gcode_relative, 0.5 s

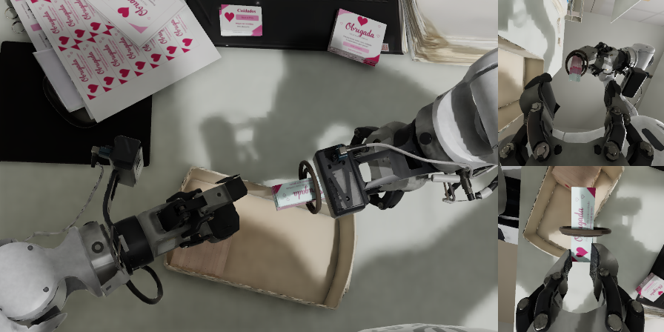R 295 -52 179, -11 44 -89, 97 25 0, 25. L 277 79 180, 39 -92 -4, 16 3 99, 69. Camera 153 188 854, 23 -18 -96, -5 -98 18

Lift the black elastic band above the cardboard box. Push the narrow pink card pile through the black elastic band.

T1 G91 G1 X-41.6 Y-4.3 Z-9.0 A-3.3 B-0.4 C-9.8 S14.1
T2 G91 G1 X9.0 Y54.9 Z11.3 A-0.3 B0.1 C-0.3 S69.6
